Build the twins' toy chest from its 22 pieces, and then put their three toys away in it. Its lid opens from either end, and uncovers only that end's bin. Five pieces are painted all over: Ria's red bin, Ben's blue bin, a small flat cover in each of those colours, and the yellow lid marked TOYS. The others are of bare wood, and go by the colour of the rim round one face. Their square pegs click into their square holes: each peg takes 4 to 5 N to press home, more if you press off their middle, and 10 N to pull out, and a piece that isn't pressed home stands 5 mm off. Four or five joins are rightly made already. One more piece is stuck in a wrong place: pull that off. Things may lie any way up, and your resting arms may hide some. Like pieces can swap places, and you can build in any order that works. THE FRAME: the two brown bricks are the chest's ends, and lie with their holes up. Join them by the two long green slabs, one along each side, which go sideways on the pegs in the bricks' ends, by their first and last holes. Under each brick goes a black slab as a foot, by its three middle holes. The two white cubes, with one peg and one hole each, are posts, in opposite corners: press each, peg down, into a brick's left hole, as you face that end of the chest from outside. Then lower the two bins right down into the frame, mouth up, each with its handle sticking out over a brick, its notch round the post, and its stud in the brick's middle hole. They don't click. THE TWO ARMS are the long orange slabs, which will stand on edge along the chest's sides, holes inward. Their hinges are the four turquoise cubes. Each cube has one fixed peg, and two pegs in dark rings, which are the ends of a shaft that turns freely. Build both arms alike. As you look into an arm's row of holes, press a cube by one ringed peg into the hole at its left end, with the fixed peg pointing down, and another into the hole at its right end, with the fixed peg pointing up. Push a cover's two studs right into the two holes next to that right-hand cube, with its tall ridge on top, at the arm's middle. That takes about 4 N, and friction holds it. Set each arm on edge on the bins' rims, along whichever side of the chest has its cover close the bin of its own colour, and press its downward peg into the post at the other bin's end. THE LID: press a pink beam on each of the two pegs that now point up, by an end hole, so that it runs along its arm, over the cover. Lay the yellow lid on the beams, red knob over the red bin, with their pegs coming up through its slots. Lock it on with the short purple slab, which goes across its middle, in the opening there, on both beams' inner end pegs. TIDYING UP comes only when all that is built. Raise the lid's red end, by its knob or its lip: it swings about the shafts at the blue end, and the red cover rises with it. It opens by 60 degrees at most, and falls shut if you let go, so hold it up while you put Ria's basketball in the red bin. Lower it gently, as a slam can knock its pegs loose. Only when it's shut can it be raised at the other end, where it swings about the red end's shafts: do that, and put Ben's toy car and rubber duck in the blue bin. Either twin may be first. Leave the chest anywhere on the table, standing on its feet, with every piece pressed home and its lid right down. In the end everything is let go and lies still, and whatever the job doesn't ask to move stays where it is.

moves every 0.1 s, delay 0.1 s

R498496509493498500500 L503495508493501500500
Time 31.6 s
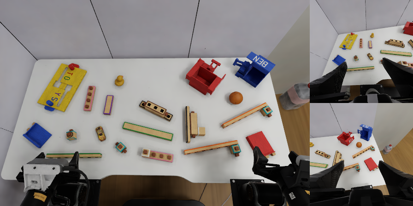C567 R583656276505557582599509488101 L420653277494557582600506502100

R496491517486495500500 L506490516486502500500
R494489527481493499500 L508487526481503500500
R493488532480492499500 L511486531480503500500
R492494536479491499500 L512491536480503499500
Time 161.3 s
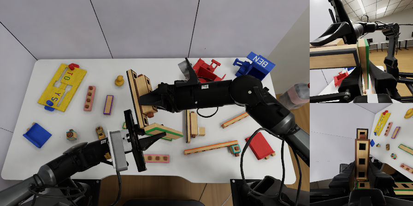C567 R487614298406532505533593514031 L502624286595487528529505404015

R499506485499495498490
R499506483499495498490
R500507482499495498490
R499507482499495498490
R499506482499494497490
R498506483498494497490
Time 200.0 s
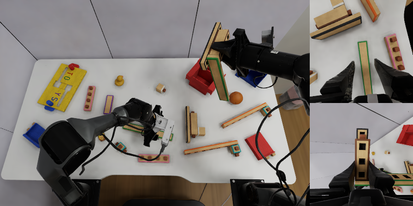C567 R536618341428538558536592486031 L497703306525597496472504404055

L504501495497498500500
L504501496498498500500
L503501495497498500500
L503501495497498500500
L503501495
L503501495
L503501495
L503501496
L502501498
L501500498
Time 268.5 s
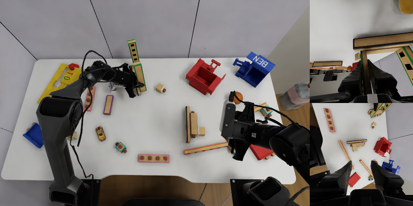C567 R553656297474588539522466592055 L478699361565574516477500597015

R487489504500502508500 L503473496
R481482506500504513500 L509458493508507498490
R475474509500506517500 L516443490514511496490
R469466512500507522500 L521435484519514496490
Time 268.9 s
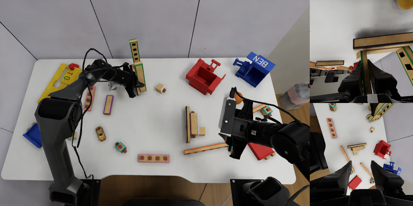C567 R549652298466586538527470591055 L479695359564576515480497598015

R468462513501508524500 L522435480520516495490
R468460513500508524500 L522438477520516495490
R469459513500508524500 L520440476520516495490
R471457512499507524500 L519441474520515495490
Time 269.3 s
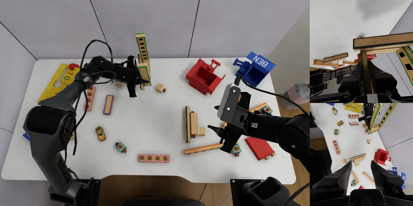C567 R538641300450577540540480589055 L486678354568571519497477597015

R472455511499506524500 L518441473521515494490
R474453511499506525500 L516442471521515494490
R475452511499506525500 L515443470521515494490
R477451510498506525500 L513444468521514494490
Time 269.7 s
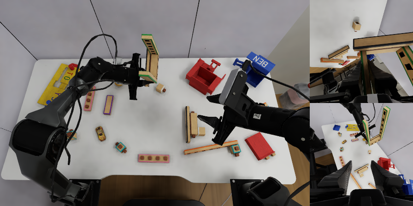C567 R529628302434563541549494587055 L491664346573565522512457589015

R478450509498505524500 L512445467522514494490
R481450509498505524500 L511446465522514494490
R482449509497504525500 L510447464522514494490
R485451507497504523500 L509448462522514494490
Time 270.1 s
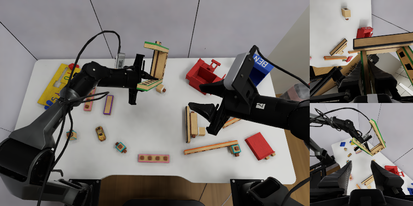C567 R520614304423548542552511585055 L496650336578559523524438575015

R488454506497503522500 L507449461522513494490
R493469505498503514500 L505452461521513494490
R497483504500502508500 L504454462521512493490
R500493504501502504500 L502464471516509494490
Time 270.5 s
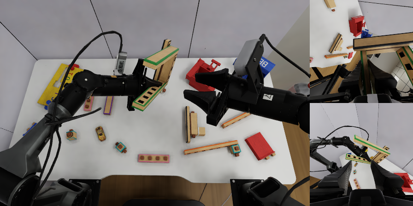C567 R516602305416534542551525582055 L498638325583551524532423555015

R500496504501502502500 L501465470516509494490
R500497504 L500464468517509494490
R501497504 L500468472514508494490
R501498504 L500468473514507494490
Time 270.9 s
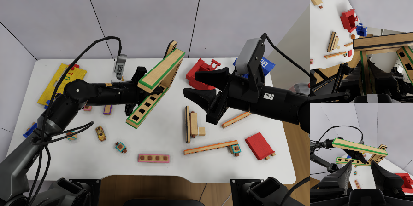C567 R516601305415533542551526582055 L499630316586545524535414538015

R501498504 L499470474513507494490
R501498504 L498472474513507494490
R501498504 L498474478511505495490
R501498504 L498477480509505495490
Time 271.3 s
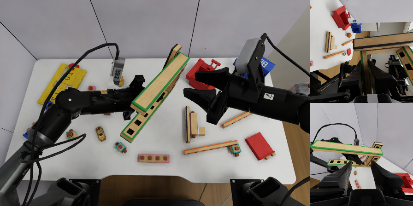C567 R516601305415532542551526582055 L499625309589540523535409524015

R501498503 L499479483508504495490
R501499502 L498481485507503495490
L499481486506503495490
L498481488506503495490
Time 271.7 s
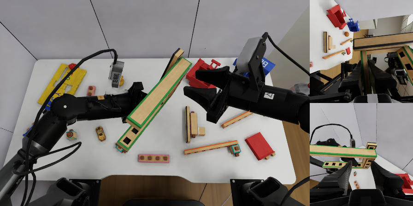C567 R516601306416531543552526582055 L499622305590538522535408516015

L498481488506502496490
L498482488506502496490
L498483489505502496490
L498486493504501496490
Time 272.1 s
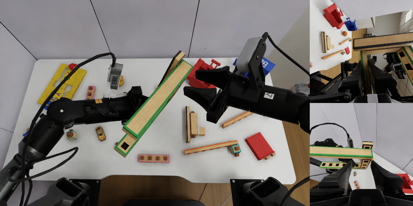C567 R516601306416531543552526582055 L499620302591536522534407511015

L499487496503501496490
L499487496502501496490
L499486497501500496490
L499487497501500496490
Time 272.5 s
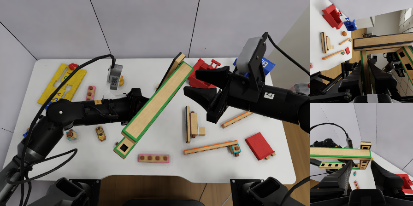C567 R516601306416531543552526582055 L499620301591535522534406509015

L499487497501500496490
L499487497501500496490
L499487497501500496490
L499487497501500496490
L499489497501500497490
L499492498
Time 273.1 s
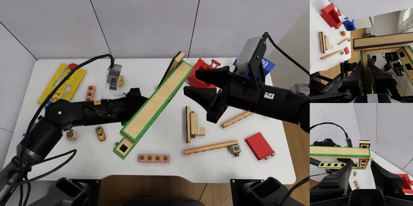C567 R516600306416531543552526582055 L499618301592533522532406509015

L499495499
L499496500
L499496500
L499496500
L500496499
L500496499
L500496499
L499496500
L499496500
L499496500
L500496499
L500496499
L500496499
L499496500
R493506505 L499496500
R488510508500500501500 L500497500
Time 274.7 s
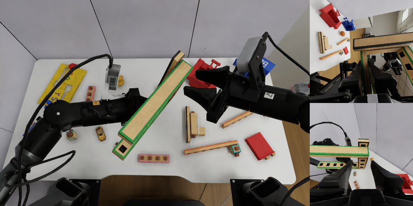C567 R516601306416531544552526582055 L499617301592533522531405509015

R485512510 L500497499
R486512509500500501500 L500497499
R491507505 L500497499
R492504504 L500497499
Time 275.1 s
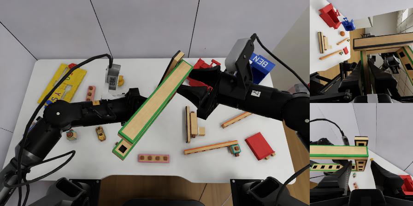C567 R512604309416531544552527581055 L499617301592532522531405509015

R491502503 L500497499
R490502503
R491502503
R492502504
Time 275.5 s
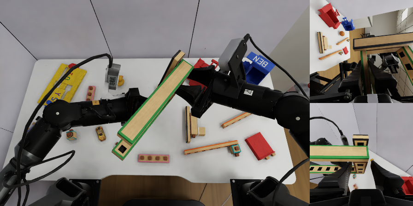C567 R509606310415530544552527581055 L499617300592532522531405508015

R492502504
R494501503
R496500502501500500460
R498498500501500500460
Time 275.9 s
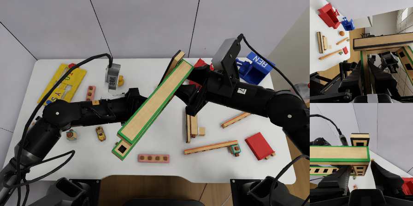C567 R507607312415530544552527581048 L499616300592532522531405508015

R499498500501499500460
R500499501500500500470
R501499501500500500470
R501499500500500500470
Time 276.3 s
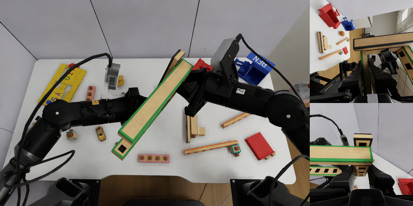C567 R506607311415530543551527582031 L499617300592532522531405509015

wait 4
R502493502501501501490 L500507499499501501490
R504487503503502503490 L499513499498501503490
R505482504504503504490 L499519498497502504490
R506476505505504505490 L499525497496502505490
R507471506507505506490 L499529498495502506490
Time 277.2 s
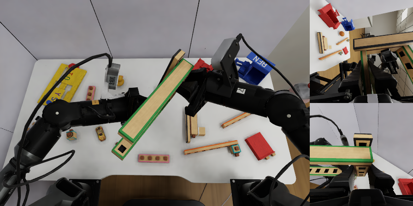C567 R506606311415530543551527582031 L499616300592532522531405508015

R509465506508506508490 L499532497494502507490
R510460507510507509490 L499535497493503508490
R512454508511508510490 L499539496492503509490
R514445510513509513490 L499546495490504511490
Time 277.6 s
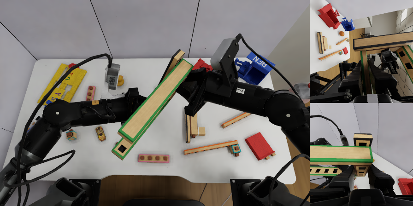C567 R506607311415530543551527582031 L499617301592532522531405508015

R516436512515511515490 L499553495488504513490
R518430513517512516490 L499558494487505514490
R520425513518513518490 L498560492486505514490
R521426512518513518490 L498558492487505514490
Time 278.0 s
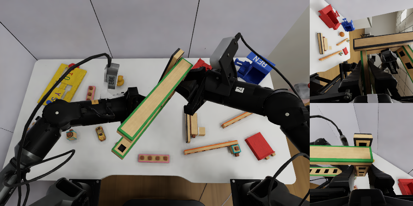C567 R506606312415530543551527582031 L499617301592531523531405508015

R521427512518513517490 L498556491487505513490
R521427511517513517490 L499555491487505513490
R521427511517513518490 L499555490487505513490
R521428511517513518490 L499556490486506514490
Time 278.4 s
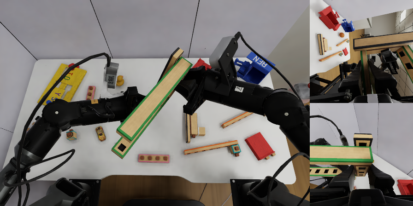C567 R506606312415529543551526582031 L498616302592531523530405507015

R521428510517513517490 L499556489486506514490
R521428510516513518490 L499556489486506513490
R521428510516512518490 L499556489486506513490
R522428510516512518490 L499556489486506514490
